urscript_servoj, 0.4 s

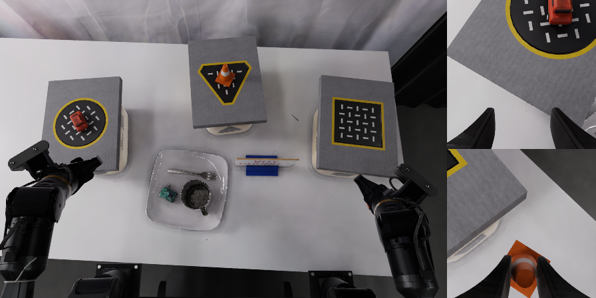R joints -6 66 -46 -26 57 58, 241 -374 181, 35 -37 -86, -72 -70 1, 23. L joints 1 66 -56 15 60 -37, 265 363 228, 40 28 -87, 59 -81 1, 48. Camera 148 3 859, 29 2 -96, 4 -100 -1
servoj([-0.0980, 1.1475, -0.8002, -0.4535, 0.9989, 1.0093]) # right
rq_move(197) # right
servoj([0.0173, 1.1446, -0.9814, 0.2568, 1.0458, -0.6465]) # left
rq_move(132) # left

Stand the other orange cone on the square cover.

servoj([-0.1128, 1.2431, -1.0750, -0.3428, 1.1045, 0.7620]) # right
rq_move(255) # right
servoj([-0.0122, 1.0294, -0.9176, 0.2752, 1.1150, -0.6674]) # left
